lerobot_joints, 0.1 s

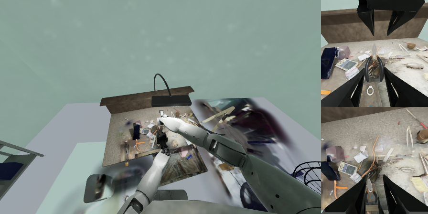R joints -45 -16 71 64 -91 -30 -42, 687 47 181, 48 16 -86, 14 -99 -10, 41. L joints 2 1 -31 -64 8 -13 -39, 592 52 115, 95 20 -22, 20 -98 -6, 47. Torso joints -114. Base. Camera 158 58 955, 69 -1 -72, -1 -100 0
{"right_j1.pos": -44.6, "right_j2.pos": -15.7, "right_j3.pos": 71.2, "right_j4.pos": 64.3, "right_j5.pos": -90.6, "right_j6.pos": -29.6, "right_j7.pos": -41.5, "right_grip.pos": 45, "left_j1.pos": 2.1, "left_j2.pos": 1.3, "left_j3.pos": -30.6, "left_j4.pos": -64.2, "left_j5.pos": 8.4, "left_j6.pos": -13.0, "left_j7.pos": -39.2, "left_grip.pos": 53, "t1.pos": -114.2, "forward.pos": 0.0, "left.pos": 0.0, "turn_left.pos": 0.0}

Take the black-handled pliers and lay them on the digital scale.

{"right_j1.pos": -45.6, "right_j2.pos": -16.3, "right_j3.pos": 71.1, "right_j4.pos": 65.2, "right_j5.pos": -90.6, "right_j6.pos": -30.0, "right_j7.pos": -40.4, "right_grip.pos": 47, "left_j1.pos": 0.1, "left_j2.pos": 3.0, "left_j3.pos": -27.4, "left_j4.pos": -70.1, "left_j5.pos": 13.6, "left_j6.pos": -4.7, "left_j7.pos": -37.2, "left_grip.pos": 4, "t1.pos": -114.2, "forward.pos": 0.0, "left.pos": 0.0, "turn_left.pos": 0.0}
